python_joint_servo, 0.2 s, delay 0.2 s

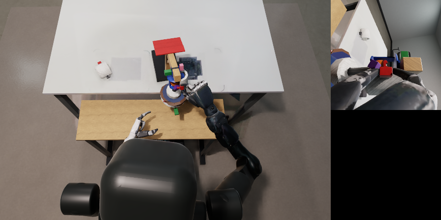R joints -28 -35 29 -16 -33 -2 -19, 444 -90 272, 54 81 -22, 27 7 96, 18, tips -1 92 167, 6 135 172, -6 102 117, -26 105 118, -44 107 116. L joints 6 1 -15 -7 13 4 -1, 374 36 30, 43 -90 -3, 90 43 4, 86, tips -7 55 180, -6 159 187, 9 98 122, 27 101 123, 45 104 119. Camera 12 -37 1085, 37 1 -93, 4 -100 0
right.servo_j([-0.488, -0.608, 0.506, -0.280, -0.574, -0.035, -0.338])
right.gripper.move(0.018)
right.move_thumb(-0.001, 0.092, 0.167)
right.move_index(0.006, 0.135, 0.172)
right.move_middle(-0.006, 0.102, 0.117)
right.move_ring(-0.026, 0.105, 0.118)
right.move_little(-0.044, 0.107, 0.116)
left.servo_j([0.099, 0.024, -0.257, -0.130, 0.229, 0.078, -0.024])
left.gripper.move(0.086)
left.move_thumb(-0.007, 0.055, 0.180)
left.move_index(-0.006, 0.159, 0.187)
left.move_middle(0.009, 0.098, 0.122)
left.move_ring(0.027, 0.101, 0.123)
left.move_little(0.045, 0.104, 0.119)

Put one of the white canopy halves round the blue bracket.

right.servo_j([-0.494, -0.586, 0.520, -0.296, -0.591, -0.013, -0.325])
right.gripper.move(0.000)
left.gripper.move(0.090)
left.move_index(-0.006, 0.158, 0.187)
